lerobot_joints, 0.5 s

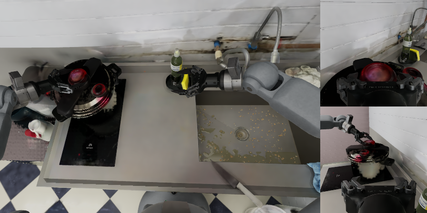R joints -138 -37 101 98 86 -13 -35, 521 0 305, 22 90 -38, 97 -24 0, 86. L joints 146 5 -107 -73 -70 14 57, 588 432 257, 64 -64 -43, -71 -71 0, 102. Camera 139 6 899, 42 8 -91, 3 -100 -7
{"right_j1.pos": -138.5, "right_j2.pos": -37.3, "right_j3.pos": 100.9, "right_j4.pos": 98.4, "right_j5.pos": 86.4, "right_j6.pos": -12.8, "right_j7.pos": -35.1, "right_grip.pos": 85, "left_j1.pos": 146.0, "left_j2.pos": 5.1, "left_j3.pos": -106.8, "left_j4.pos": -72.8, "left_j5.pos": -69.5, "left_j6.pos": 14.0, "left_j7.pos": 57.5, "left_grip.pos": 100}

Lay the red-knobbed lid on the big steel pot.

{"right_j1.pos": -138.5, "right_j2.pos": -37.3, "right_j3.pos": 100.9, "right_j4.pos": 98.4, "right_j5.pos": 86.4, "right_j6.pos": -12.8, "right_j7.pos": -35.1, "right_grip.pos": 84, "left_j1.pos": 141.2, "left_j2.pos": -1.0, "left_j3.pos": -110.7, "left_j4.pos": -71.2, "left_j5.pos": -62.9, "left_j6.pos": 18.1, "left_j7.pos": 67.9, "left_grip.pos": 100}
